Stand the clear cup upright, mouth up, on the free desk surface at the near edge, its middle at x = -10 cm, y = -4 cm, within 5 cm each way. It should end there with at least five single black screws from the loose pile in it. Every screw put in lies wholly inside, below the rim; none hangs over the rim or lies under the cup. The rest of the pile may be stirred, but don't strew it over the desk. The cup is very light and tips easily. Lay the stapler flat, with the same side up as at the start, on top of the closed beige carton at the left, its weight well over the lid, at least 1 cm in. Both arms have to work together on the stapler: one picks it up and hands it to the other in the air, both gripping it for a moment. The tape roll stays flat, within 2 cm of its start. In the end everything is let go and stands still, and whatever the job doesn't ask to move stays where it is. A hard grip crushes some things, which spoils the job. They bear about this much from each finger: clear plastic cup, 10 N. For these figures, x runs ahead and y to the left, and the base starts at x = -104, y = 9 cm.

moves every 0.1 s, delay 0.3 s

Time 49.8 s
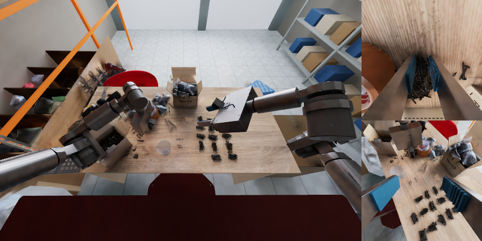C558 R522598319442574533550500587073e613584290 L453655335500600500483500402009e410594291 E500557

L500500500500500500492
L500497500
L500493500
L500488500
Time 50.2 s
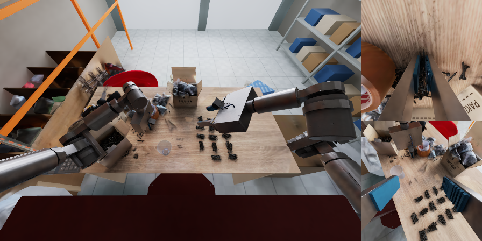C558 R522598319442574533550500587073e613584290 L453655336500600500483500401009e410594291 E500557

L500485500
L500480498
L500476495
L500473487
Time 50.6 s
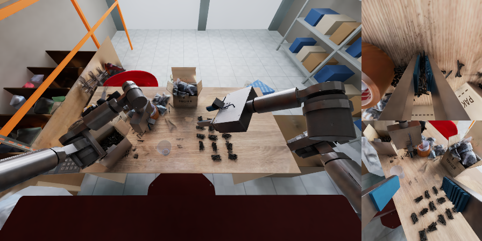C558 R522598319442574533550500587073e613584290 L452653334499600499482499402009e410593291 E500557

L501469479
L501464472
L501461468
L500477482
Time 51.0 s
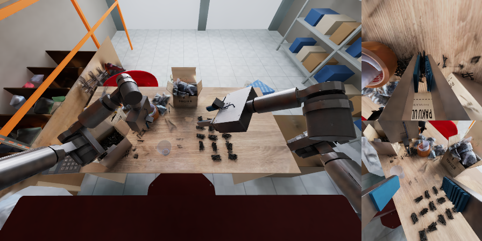C558 R522598319442574533550500587073e613584290 L453641329499600499483499402009e411592292 E500557

L500494496
hold
hold
hold
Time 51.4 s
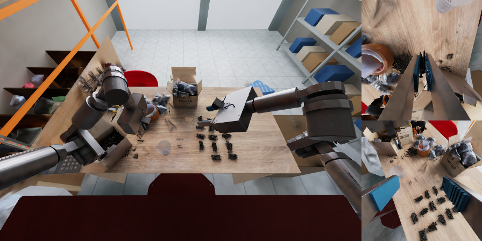C558 R522598319442574533550500587073e613584290 L453630321500600500483500402009e413592292 E500557

L517502491500500496492e504504497
L556506467500500488492e514512491
L581504443497501482492e520518486
L565499447495501484492e517514487
L526498476497501493492e507506494
L504500495
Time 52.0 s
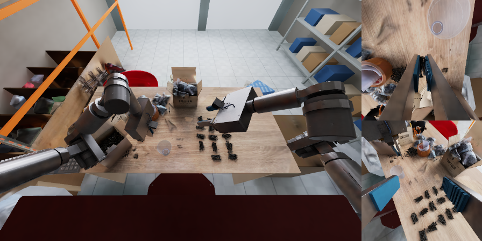C558 R522598319442574533550500587073e613584290 L473631309516599499484502401009e415595290 E500557

hold
hold
hold
hold
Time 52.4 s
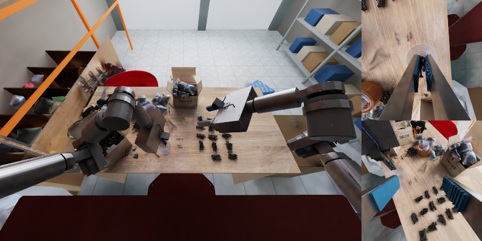C558 R522598319442574533550500587073e613584290 L480631302522598496482500402009e419598287 E500557

hold
L501505500
L501511500
L501513500
L500514500
L500511499
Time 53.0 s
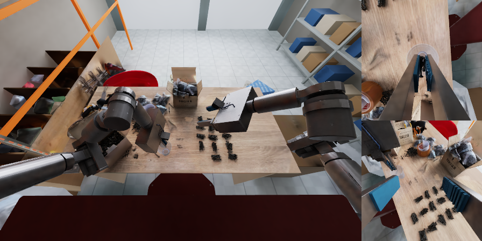C558 R522598319442574533550500587073e613584290 L481633302522597496483500401009e418599287 E500557

L500511499e502509491
L500513500e503511489
L501513500
L500513500
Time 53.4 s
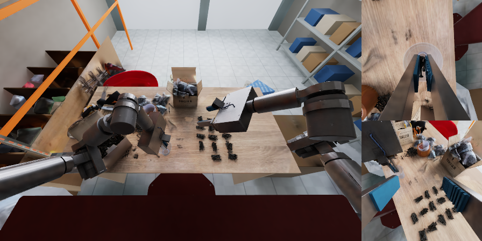C558 R522598319442574533550500587073e613584290 L480639302522598496482500402009e417601284 E500557

L500511500
L500505500500499500514
L500500500500499500508e503503496
Le503502497
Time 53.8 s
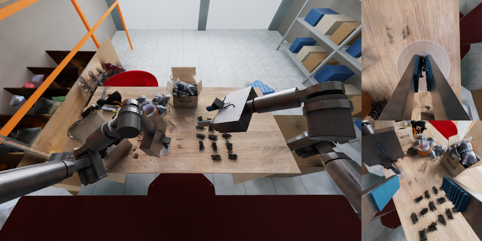C558 R522598319442574533550500587073e613584290 L481644302522597496483500401009e417604281 E500557

hold
hold
hold
hold
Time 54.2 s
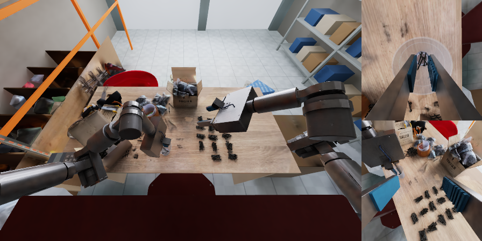C558 R522598319442574533550500587073e613584290 L480645302521598496483500401017e418605281 E500557

L500481500
L500463500
L497465505501501500528
L492474509501501500528
L490476511500500500508
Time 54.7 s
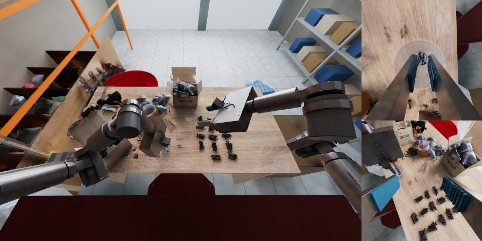C558 R522598319442574533550500587073e613584290 L480638301521598495483499401017e419603282 E500557

L491476511
L495486506
L499496501e494495505
Le494496503
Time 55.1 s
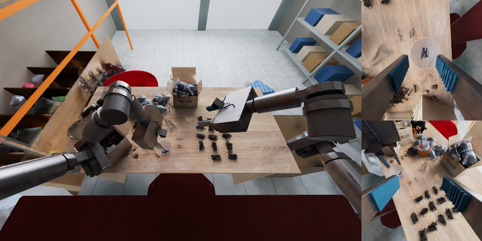C558 R522598319442574533550500587073e613584290 L477627305521598496483499401045e420598287 E500557

hold
hold
hold
L494501499500502499493
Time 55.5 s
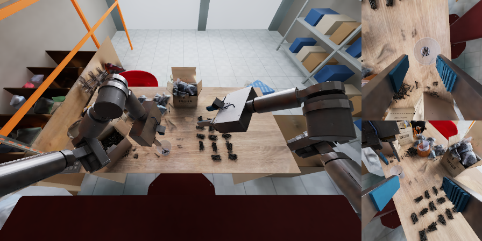C558 R522598319442574533550500587073e613584290 L477626306522598496483499402045e420595289 E500557

L489503497499505498493
L488504496499505498500
L487504496499505498500
L491503497499504499500e485500501
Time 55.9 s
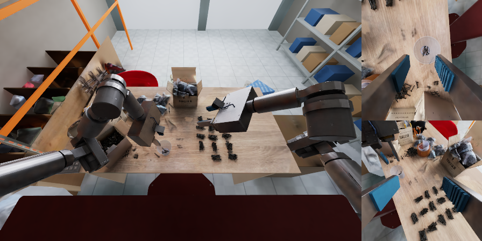C558 R522598319442574533550500587073e613584290 L474626306523597495479500402040e417596289 E500557

L492502498500503499491e485499501
L488503497500505498491
L487504496499506498500
L488503496499505498500
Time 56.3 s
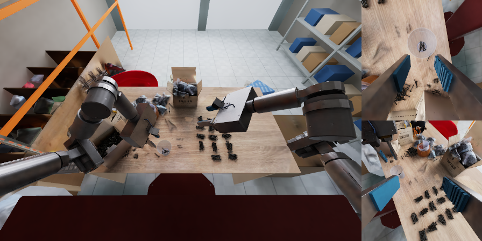C558 R522598319442574533550500587073e613584290 L470628304525597492473499404034e411598288 E500557

L492502497499503499500
L492503497499503499492
L489504497500505498492
L488505496500505498500
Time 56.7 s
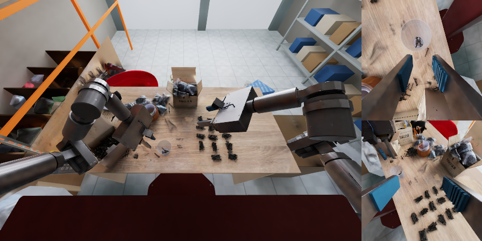C558 R522598319442574533550500587073e613584290 L465629303526596490466499406032e405599287 E500557

L489505496499504498500
L494508497499503499500
L498512497499503499500
L499513496
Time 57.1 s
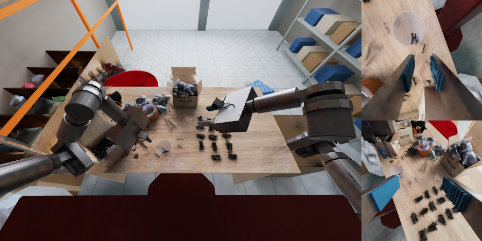C558 R522598319442574533550500587073e613584290 L461631301528595487459500409025e401601284 E500557

L500511497500501500500
L502510498
L504511498
L504510498
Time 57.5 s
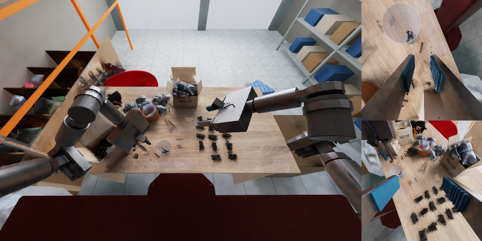C558 R522598319442574533550500587073e613584290 L460636300529595486457500410025e398603282 E500557

L503509499
L503509499
L503508499
L503505499e496499500
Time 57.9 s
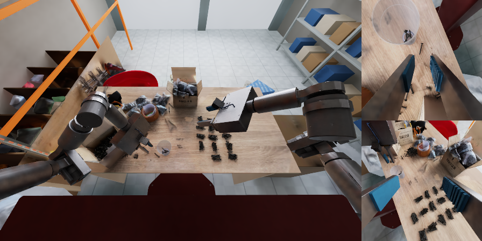C558 R522598319442574533550500587073e613584290 L462640300529595486457500410025e398605280 E500557

L502505499e495499500
L502505499
L502505499
L502505499
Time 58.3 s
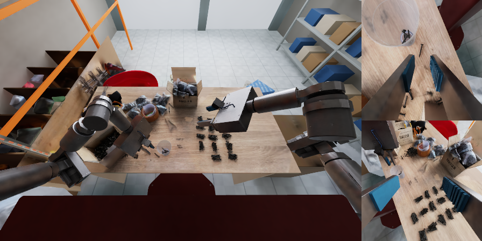C558 R522598319442574533550500587073e613584290 L463644299529595486456500410025e398606279 E500557

L501504499
L501503499
L501503500
L501503500
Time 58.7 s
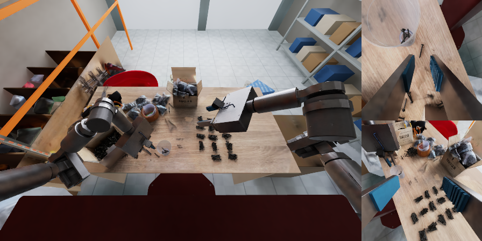C558 R522598319442574533550500587073e613584290 L463646299529595486457500410025e398606278 E500557

L502503499
L501503499
L501503500
L501502500
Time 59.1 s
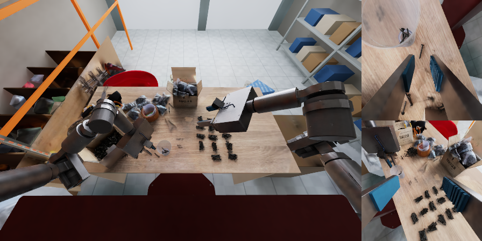C558 R522598319442574533550500587073e613584290 L464647299529595486457500410025e398607278 E500557

L501502499
L501503499
L501503500
L501503500
